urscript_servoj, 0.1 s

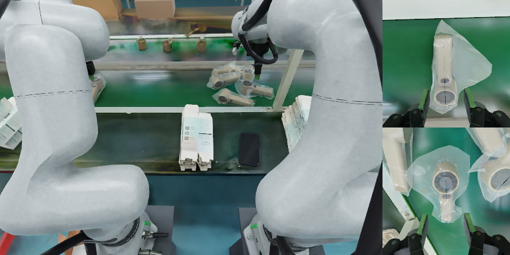R joints 2 35 -4 -95 -8 124 -72, 661 -268 102, -9 -14 -99, 97 -22 -6, 54. L joints 9 43 23 -88 -24 131 -138, 647 559 91, 8 0 -100, 0 100 0, 51. Camera -110 5 717, 59 4 -80, 3 -100 -3
servoj([0.0412, 0.6021, -0.0618, -1.6572, -0.1311, 2.1659, -1.2492]) # right
rq_move(95) # right
servoj([0.1517, 0.7532, 0.4054, -1.5350, -0.4108, 2.2785, -2.4032]) # left
rq_move(102) # left

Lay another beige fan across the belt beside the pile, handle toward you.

rq_move(98) # right
servoj([0.1491, 0.7448, 0.4059, -1.5459, -0.4060, 2.2791, -2.4168]) # left
rq_move(104) # left
